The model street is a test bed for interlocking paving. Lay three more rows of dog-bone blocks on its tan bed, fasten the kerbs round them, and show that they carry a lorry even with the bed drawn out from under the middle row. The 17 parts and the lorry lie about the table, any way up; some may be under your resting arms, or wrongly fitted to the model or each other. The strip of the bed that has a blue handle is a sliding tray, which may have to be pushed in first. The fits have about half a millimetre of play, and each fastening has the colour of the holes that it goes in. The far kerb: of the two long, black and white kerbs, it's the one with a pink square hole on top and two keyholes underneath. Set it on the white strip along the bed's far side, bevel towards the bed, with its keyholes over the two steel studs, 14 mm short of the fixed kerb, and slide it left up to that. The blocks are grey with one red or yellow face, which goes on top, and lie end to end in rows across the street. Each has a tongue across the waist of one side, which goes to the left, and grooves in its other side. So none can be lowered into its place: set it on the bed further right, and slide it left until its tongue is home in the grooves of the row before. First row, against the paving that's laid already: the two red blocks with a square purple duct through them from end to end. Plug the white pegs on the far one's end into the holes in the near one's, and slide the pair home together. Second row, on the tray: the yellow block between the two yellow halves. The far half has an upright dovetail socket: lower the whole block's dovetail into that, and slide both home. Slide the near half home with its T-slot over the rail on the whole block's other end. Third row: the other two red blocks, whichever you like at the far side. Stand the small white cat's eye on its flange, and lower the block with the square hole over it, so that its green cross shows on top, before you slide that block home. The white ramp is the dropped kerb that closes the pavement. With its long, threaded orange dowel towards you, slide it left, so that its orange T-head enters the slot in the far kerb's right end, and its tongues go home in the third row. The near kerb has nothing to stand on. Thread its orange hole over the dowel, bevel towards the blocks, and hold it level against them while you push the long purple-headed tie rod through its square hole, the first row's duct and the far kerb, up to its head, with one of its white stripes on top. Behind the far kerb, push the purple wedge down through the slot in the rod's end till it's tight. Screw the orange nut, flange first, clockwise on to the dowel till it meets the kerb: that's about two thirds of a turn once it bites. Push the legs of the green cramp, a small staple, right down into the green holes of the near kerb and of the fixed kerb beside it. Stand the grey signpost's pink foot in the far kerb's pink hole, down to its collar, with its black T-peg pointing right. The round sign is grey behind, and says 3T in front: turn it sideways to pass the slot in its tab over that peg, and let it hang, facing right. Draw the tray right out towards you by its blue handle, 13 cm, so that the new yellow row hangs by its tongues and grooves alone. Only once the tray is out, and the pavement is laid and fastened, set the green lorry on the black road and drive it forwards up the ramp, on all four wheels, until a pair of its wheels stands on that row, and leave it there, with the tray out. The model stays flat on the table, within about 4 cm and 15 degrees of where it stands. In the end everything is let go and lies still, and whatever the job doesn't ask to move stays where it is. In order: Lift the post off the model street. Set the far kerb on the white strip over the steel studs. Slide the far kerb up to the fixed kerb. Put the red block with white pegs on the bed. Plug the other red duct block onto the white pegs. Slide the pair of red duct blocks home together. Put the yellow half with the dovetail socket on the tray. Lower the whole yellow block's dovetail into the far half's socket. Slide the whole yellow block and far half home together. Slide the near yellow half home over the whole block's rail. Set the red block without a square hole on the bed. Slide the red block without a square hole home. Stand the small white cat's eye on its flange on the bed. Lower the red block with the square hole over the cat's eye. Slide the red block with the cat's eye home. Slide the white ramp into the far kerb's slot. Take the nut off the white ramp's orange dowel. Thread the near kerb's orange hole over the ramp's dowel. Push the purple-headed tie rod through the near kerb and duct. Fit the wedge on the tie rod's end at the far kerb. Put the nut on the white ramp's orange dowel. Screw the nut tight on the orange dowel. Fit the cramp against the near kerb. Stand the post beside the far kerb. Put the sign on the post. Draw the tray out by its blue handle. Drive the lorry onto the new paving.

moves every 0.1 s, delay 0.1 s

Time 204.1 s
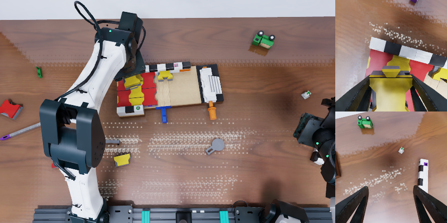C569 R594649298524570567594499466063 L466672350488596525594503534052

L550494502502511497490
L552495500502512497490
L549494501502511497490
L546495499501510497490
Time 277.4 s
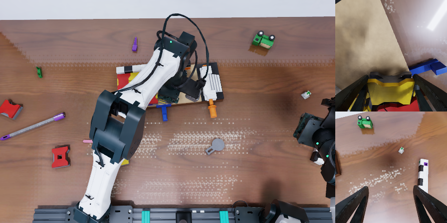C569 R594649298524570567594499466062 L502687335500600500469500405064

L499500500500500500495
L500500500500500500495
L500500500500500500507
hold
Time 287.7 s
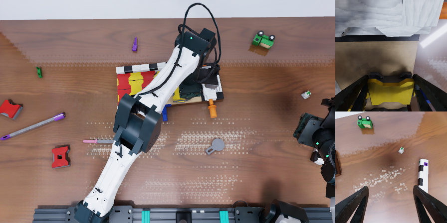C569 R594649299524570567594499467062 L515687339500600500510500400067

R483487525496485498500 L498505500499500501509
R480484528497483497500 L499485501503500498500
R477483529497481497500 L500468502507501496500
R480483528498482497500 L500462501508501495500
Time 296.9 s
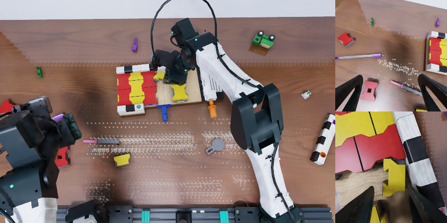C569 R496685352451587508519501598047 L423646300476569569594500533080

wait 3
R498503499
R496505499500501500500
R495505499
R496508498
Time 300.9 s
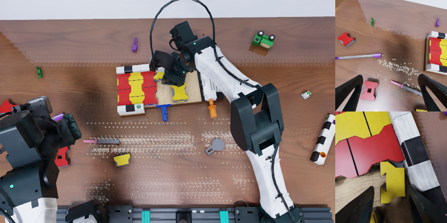C569 R494688353451586511522500598047 L423646300476569569594500533080

R501506498
R502503500500500499500
R502501501499500500500
R503501500
R502501501
R502501501
R502501501
R502501501
R502501501
R502501502
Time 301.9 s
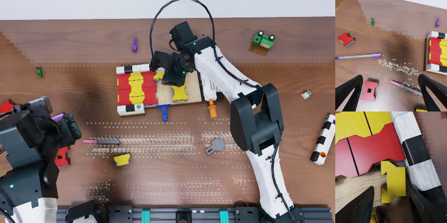C569 R495688353451587510522500598047 L423646300476569569594500533080

R502501502
R502501502
R502501502
R502501502
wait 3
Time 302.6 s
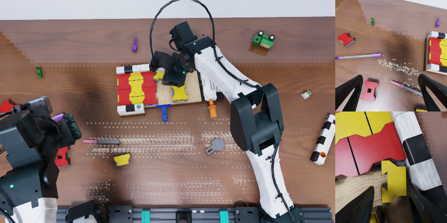C569 R495688352452587510522501598047 L423646300476569569594500533080

R499500501500500501495
R499501501500500501495
R500501501500500501495
R500502500500500500495
R500502500500500500495
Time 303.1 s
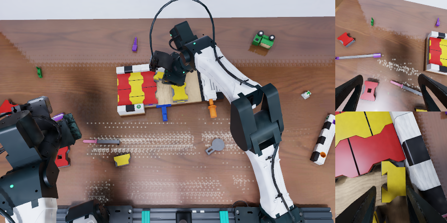C569 R495688352451587510522501598041 L423646300476569569594500533080

R500502501500500500495
R500502501500500500495
R500502501500500500495
R500502500500500500495
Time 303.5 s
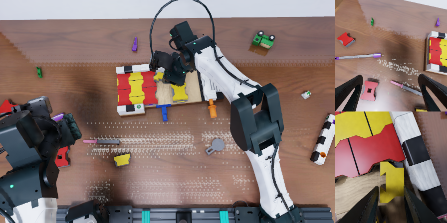C569 R495688353451587510522501598034 L423646300476569569594500533080

R500502500500500500495
R500502500500500500495
R500502500500500500495
R500502500500500500495
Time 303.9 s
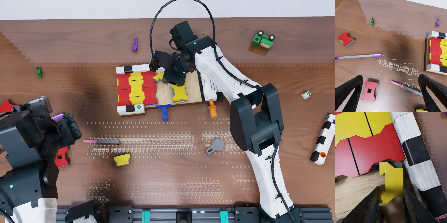C569 R495688353451587510522501598031 L423646300476569569594500533080

R500502500500500500508
hold
hold
hold
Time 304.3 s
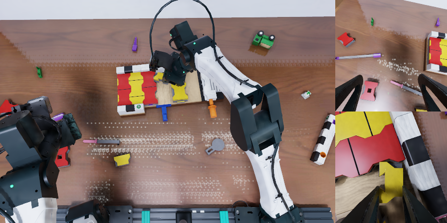C569 R495688353451587511522500598031 L423646300476569569594500533080

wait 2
R500502499
R500502499
R500502499
R500502499
R500502499
R500502499
R500502499
R504501500
R507500501
R507500500
R508500501500497500500
R509499500500495500500
R508499500500491500500
R506499501500489500500
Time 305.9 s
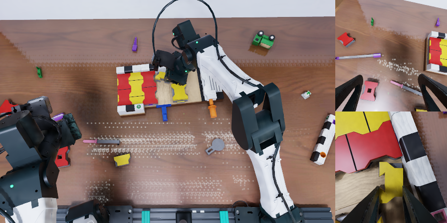C569 R496688353451587509520501598031 L423646300476569569594500533080

R504499504501487500500
R503499504502487501500
R503499504502486501500
R503499503502486501500
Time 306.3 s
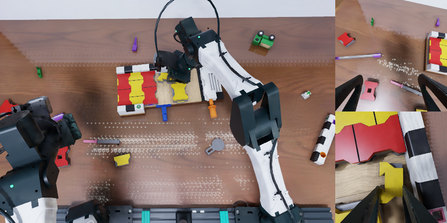C569 R498688353451587503509502600031 L423646300476569569594500533080

R502499504502486501500
R502499504502486501500
R501499504503490502500
R501499504503494502500
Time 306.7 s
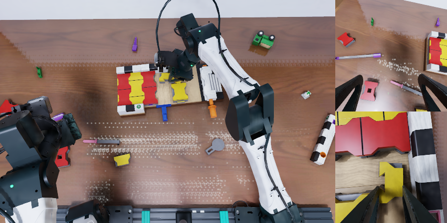C569 R499688353451587496497502600031 L423646300476569569594500533080

R501499502502496501500
hold
hold
hold
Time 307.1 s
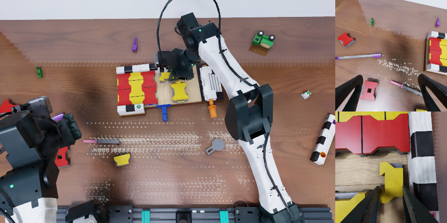C569 R499688354451587496493500600031 L423646300476569569594500533080

hold
hold
hold
hold
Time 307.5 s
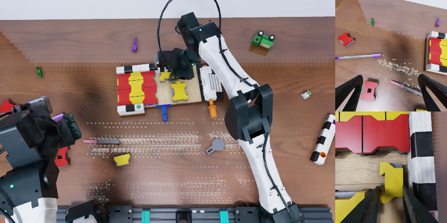C569 R499688354451587496492500600031 L423646300476569569594500533080

hold
hold
hold
R500501500499501500514
R500500500500501500507
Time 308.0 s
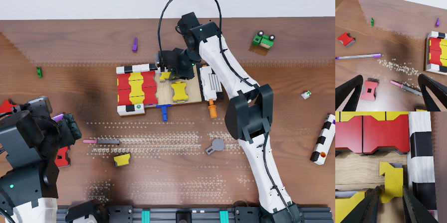C569 R499687354450587496492500600034 L423646300476569569594500533080

R500501500
hold
R501502499
R501502499
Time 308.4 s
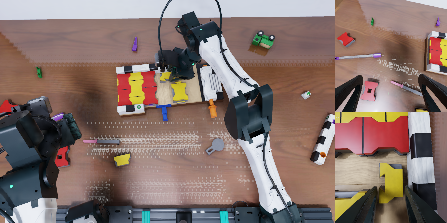C569 R499687354450586496492500600039 L423646300476569569594500533080

R501502499
R501484499503501501500
R501466500507501502500
R500448499510502503500
R499432499512504503500
R499442498509511500540
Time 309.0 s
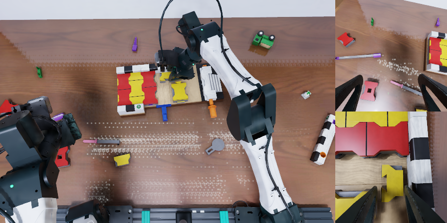C569 R499683354448585498492497600039 L423646300476569569594500533080

R500463496503519496540
R502487492497525493526
R501500489493527491507
R502500489494528491500
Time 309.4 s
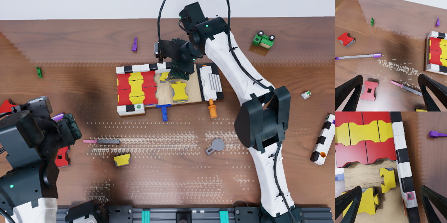C569 R499674354449586509507494600083 L423646300476569569594500533080

R504493492496530492500
R506487493499531493500
R506485493500531494500
R506486491501532495500
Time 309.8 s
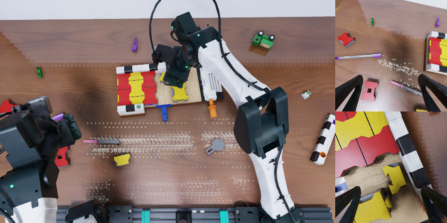C569 R499679351459590513531500595084 L423646300476569569594500533080

R507488491501532495500
R509489490501532496500
R509489491502532497500
R511488491503532498500
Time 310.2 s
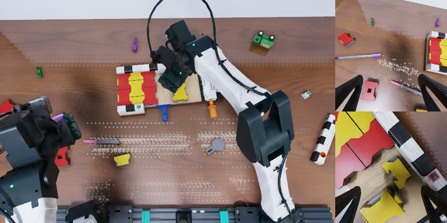C569 R500681348468592521556501583084 L423646300476569569594500533080

R511487490504533498500
R511486490506533499500
R511485490507533500500
R513485490507532500500
